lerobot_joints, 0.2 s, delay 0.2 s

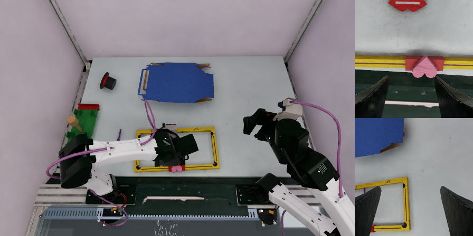R joints 35 30 52 -45 28 31, 199 -244 277, 94 9 -34, -3 -95 -31, 83. L joints -70 87 60 -56 -22 -72, 122 63 82, 38 2 -93, 5 -100 0, 65. Camera -163 11 941, 49 3 -87, 0 -100 -3
{"right_j1.pos": 34.9, "right_j2.pos": 29.9, "right_j3.pos": 51.9, "right_j4.pos": -44.8, "right_j5.pos": 27.8, "right_j6.pos": 30.8, "right_grip.pos": 100, "left_j1.pos": -70.4, "left_j2.pos": 87.1, "left_j3.pos": 60.4, "left_j4.pos": -56.2, "left_j5.pos": -21.7, "left_j6.pos": -71.7, "left_grip.pos": 78}

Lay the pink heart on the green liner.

{"right_j1.pos": 34.9, "right_j2.pos": 29.9, "right_j3.pos": 51.9, "right_j4.pos": -44.8, "right_j5.pos": 27.8, "right_j6.pos": 30.8, "right_grip.pos": 100, "left_j1.pos": -71.1, "left_j2.pos": 90.8, "left_j3.pos": 62.6, "left_j4.pos": -55.9, "left_j5.pos": -19.0, "left_j6.pos": -72.5, "left_grip.pos": 78}
